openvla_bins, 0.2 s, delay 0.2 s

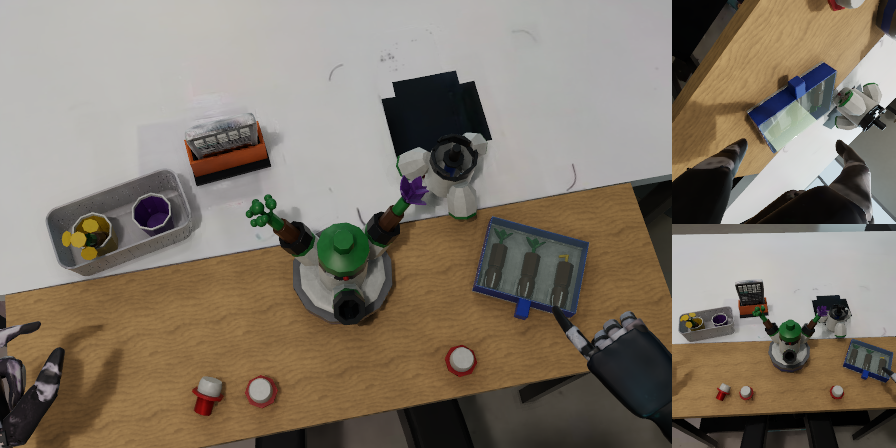R 303 132 930, -23 -41 88, -72 -54 -44, 76, tips 1 79 171, 1 167 178, -12 94 122, -29 102 125, -46 105 121. L -306 124 792, 71 -64 28, -64 -76 -13, 28, tips -2 106 158, -3 158 162, 11 110 106, 31 106 108, 49 108 108. Camera 1005, 0 -35 -94

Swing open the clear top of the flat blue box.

126 132 137 139 152 117 222 128 128 128 128 128 128 128 128 128 128 128 128 128 128 128 128 128 128 128 128 128 94 128 128 128 128 128 128 128 128 128 128 128 128 128 128 128
